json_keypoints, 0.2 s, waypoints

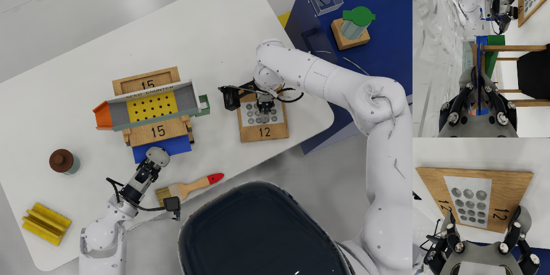R 425 -311 14, -16 10 -98, 89 -41 -19, 116. L 411 25 216, 41 -91 0, 0 0 -100, 4. Camera 195 26 1299, 17 -11 -98, -52 -85 0
{"right": {"points": [444.3, -322.9, 131.7, 364.1, -283.6, 26.5, 485.8, -338.7, 1.1]}, "left": {"points": [362.3, 135.0, 215.9, 411.3, 25.5, 203.4, 411.3, 25.4, 227.7]}}

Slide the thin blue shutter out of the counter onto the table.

{"right": {"points": [426.7, -315.0, 133.5, 346.4, -275.9, 28.4, 468.3, -330.6, 2.9]}, "left": {"points": [349.4, 139.6, 216.2, 398.3, 30.1, 205.6, 398.4, 30.1, 225.6]}}
